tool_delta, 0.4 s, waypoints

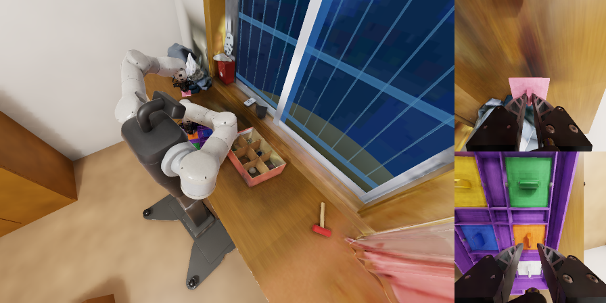R -243 859 773, -6 98 21, -97 -1 -24, 29. L -322 791 1135, -9 93 37, -97 0 -24, 7. Camera 913, 0 82 58, 100 0 0

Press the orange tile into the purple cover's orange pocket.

R493500468500500500501 L500500500500500500493
